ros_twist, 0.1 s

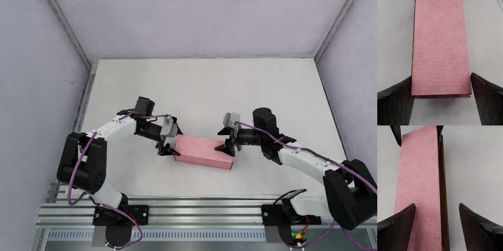R 242 -57 118, 22 92 -34, 98 -22 3, 59. L 239 86 97, -17 -90 -39, -97 21 -7, 71. Camera -167 21 946, 50 4 -87, 0 -100 -4

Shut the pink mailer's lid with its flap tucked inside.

right_twist: {linear: {x: 0.000, y: 0.002, z: -0.020}, angular: {x: 0.02, y: -0.02, z: -0.01}}
right_gripper: {position: 0.058}
left_twist: {linear: {x: 0.000, y: 0.000, z: 0.000}, angular: {x: 0.00, y: 0.00, z: 0.00}}
left_gripper: {position: 0.061}
